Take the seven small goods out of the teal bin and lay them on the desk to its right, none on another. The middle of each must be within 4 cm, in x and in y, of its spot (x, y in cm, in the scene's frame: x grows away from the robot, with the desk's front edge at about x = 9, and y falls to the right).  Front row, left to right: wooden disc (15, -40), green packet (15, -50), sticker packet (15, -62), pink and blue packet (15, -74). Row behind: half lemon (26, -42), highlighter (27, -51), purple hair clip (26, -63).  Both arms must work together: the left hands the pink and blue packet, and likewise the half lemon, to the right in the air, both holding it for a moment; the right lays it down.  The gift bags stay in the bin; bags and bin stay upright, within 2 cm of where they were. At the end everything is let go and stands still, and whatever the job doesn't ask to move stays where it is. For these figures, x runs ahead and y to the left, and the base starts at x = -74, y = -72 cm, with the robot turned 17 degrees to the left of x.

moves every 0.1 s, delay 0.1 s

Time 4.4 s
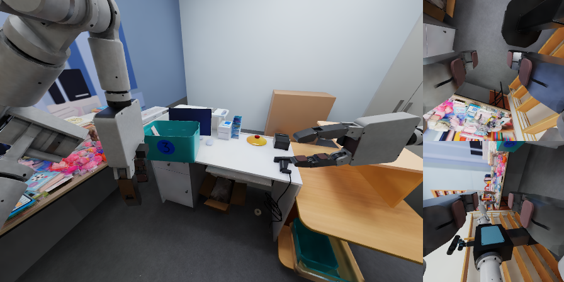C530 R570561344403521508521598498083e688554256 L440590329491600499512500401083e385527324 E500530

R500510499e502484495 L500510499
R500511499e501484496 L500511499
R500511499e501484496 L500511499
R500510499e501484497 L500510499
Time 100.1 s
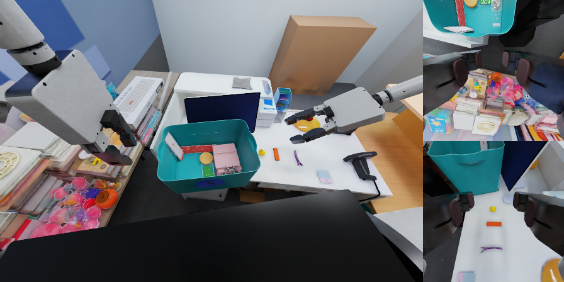C555 R595629353427568508514504599101e687553268 L430602307500600500509500400061e364535299 E491554

R462454500502492492490
R454465499502486484490
R439470504503484484500
R430477501503482484500
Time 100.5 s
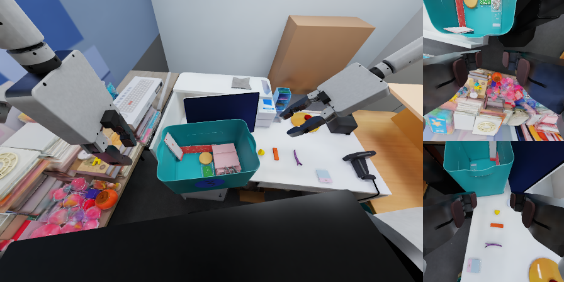C555 R577614351443582496499504600092e669573299 L430602306500600500509500400061e363535299 E491554

R433485496503483483500
R436491495502484483500
R438494493501484482493
R437494493501485482494
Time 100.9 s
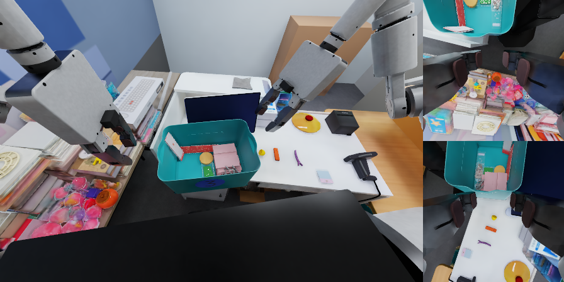C555 R551610350470594487477506597083e630563329 L430602307500600500509500400061e364535299 E491554

R440495493501485483500
R443496492500486483500
R453496493500489486500
R463497494500491489500
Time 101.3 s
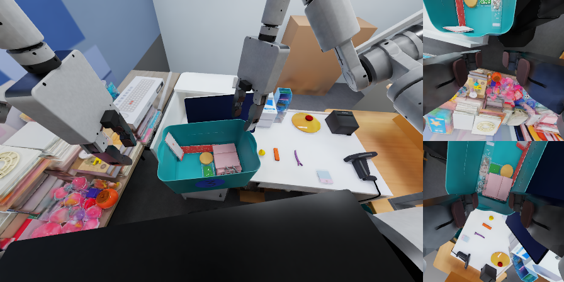C555 R530609348493598484462513592084e597548335 L430602306500600500509500400061e363535299 E491554

R481499496500495495500
R494499497
hold
hold
